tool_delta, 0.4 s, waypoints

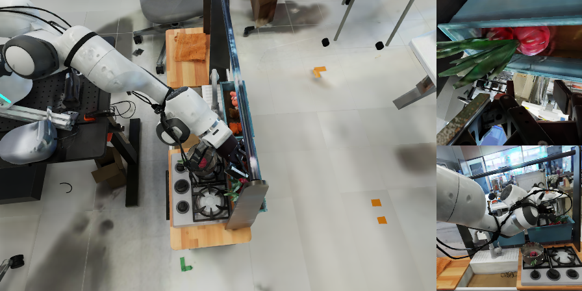R 113 786 293, 65 61 -46, 31 34 89, 50. Camera 1100, 1 90 45, 100 -1 0

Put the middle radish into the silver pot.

R552500519501507499500
